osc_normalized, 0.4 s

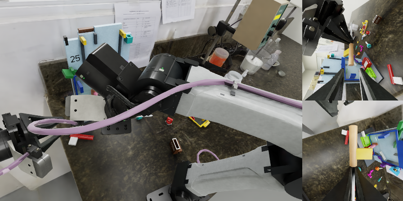R 219 -60 223, 47 18 -86, 87 -22 43, 5. L 224 47 221, 26 -95 -18, -31 9 -94, 28. Camera -34 6 597, 54 -41 -74, -41 -89 20

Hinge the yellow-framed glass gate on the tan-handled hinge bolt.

[0.000, 0.000, 0.000, 0.000, 0.000, 0.000, 1.00, 0.054, -0.127, -0.003, -0.009, -0.013, 0.002, 0.40]
